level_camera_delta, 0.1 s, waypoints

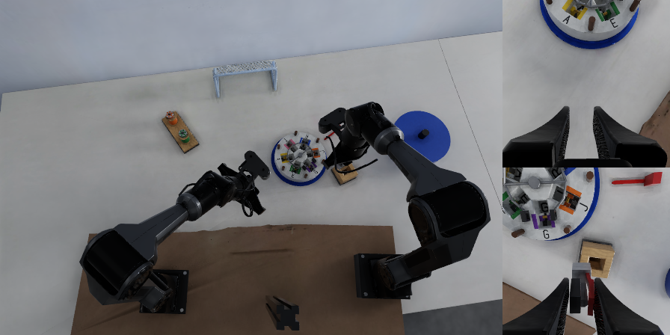R 243 863 323, 1 100 -3, 84 1 55, 21. L -13 909 254, 30 92 26, 65 0 -76, 24. Camera 991, -1 95 33, 100 1 0

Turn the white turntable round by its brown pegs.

R523499499503514499489 L500500500499500501500
